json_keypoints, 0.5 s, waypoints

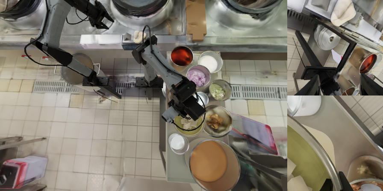R -226 -378 213, -28 -10 -95, 66 70 -27, 7. L 242 18 324, 14 -49 -86, 46 -74 50, 46. Camera -263 -228 870, 19 7 -98, 4 -100 -6
{"right": {"points": [-192.7, -365.6, 327.9, -235.3, -387.4, 217.1, -217.5, -368.7, 209.8]}, "left": {"points": [225.5, 77.2, 427.2, 257.5, -6.3, 340.6, 226.9, 42.5, 307.6]}}

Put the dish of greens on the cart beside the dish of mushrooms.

{"right": {"points": [-187.6, -364.0, 273.0, -226.5, -384.6, 160.9, -213.6, -370.3, 155.6]}, "left": {"points": [225.8, 77.2, 427.2, 257.3, -6.0, 340.3, 227.1, 42.1, 307.9]}}
